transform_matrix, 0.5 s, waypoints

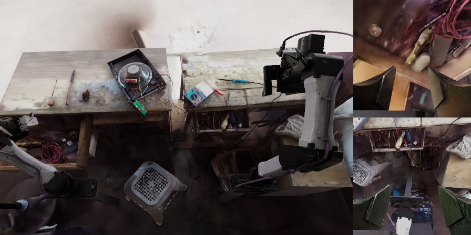R 279 -439 313, 47 1 -88, 3 -100 0, 87. L 267 730 3, 25 -6 -97, -87 -45 -20, 60. Camera -152 -49 933, 47 -2 -88, -3 -100 0
right matrix: 0.884 0.025 0.466 0.279 0.024 -1.000 0.009 -0.439 0.466 0.003 -0.885 0.313; gripper: 0.087
left matrix: 0.427 -0.869 0.252 0.267 -0.888 -0.455 -0.064 0.730 0.171 -0.197 -0.966 0.003; gripper: 0.060

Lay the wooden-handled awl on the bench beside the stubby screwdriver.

right matrix: 0.884 0.025 0.467 0.278 0.023 -1.000 0.009 -0.439 0.467 0.003 -0.884 0.313
left matrix: 0.388 -0.900 0.200 0.267 -0.907 -0.411 -0.088 0.728 0.162 -0.148 -0.976 -0.047
